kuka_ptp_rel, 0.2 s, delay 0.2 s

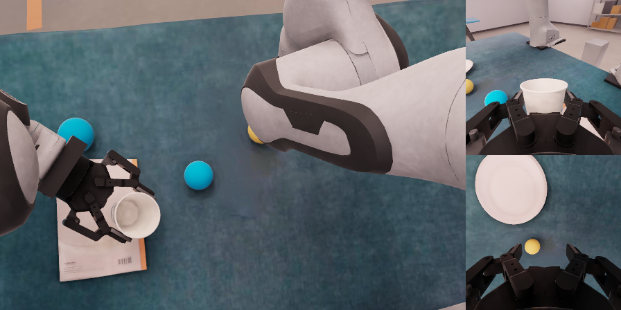R joints 6 -12 10 -154 3 141 56, 385 -141 158, -2 -1 -100, -100 -5 2, 76. L joints -10 18 17 -144 -45 101 128, 276 138 83, -52 -72 -46, -79 61 -6, 65. Camera 23 21 983, 35 -5 -94, -15 -99 0

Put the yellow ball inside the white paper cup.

R: PTP_REL {A1 0.63, A2 6.86, A3 0.44, A4 2.51, A5 -2.94, A6 4.32, A7 3.20}
R: GRIP(76.0)
L: PTP_REL {A1 4.08, A2 3.69, A3 0.83, A4 1.60, A5 -3.39, A6 -4.15, A7 -0.04}
L: GRIP(65.0)
